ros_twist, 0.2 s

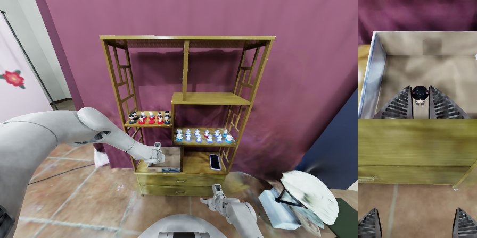R 427 -204 -70, 50 4 -86, 3 -100 -4, 119. L 660 173 85, 61 -1 -79, -1 -100 1, 27. Base. Camera 32 25 784, 89 0 -45, 0 -100 1

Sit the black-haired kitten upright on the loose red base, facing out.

right_twist: {linear: {x: 0.000, y: 0.000, z: 0.000}, angular: {x: 0.00, y: 0.00, z: 0.00}}
right_gripper: {position: 0.119}
left_twist: {linear: {x: 0.001, y: 0.003, z: 0.002}, angular: {x: 0.01, y: -0.01, z: -0.01}}
left_gripper: {position: 0.023}
cmd_vel: {linear: {x: 0.000, y: 0.000}, angular: {z: 0.00}}
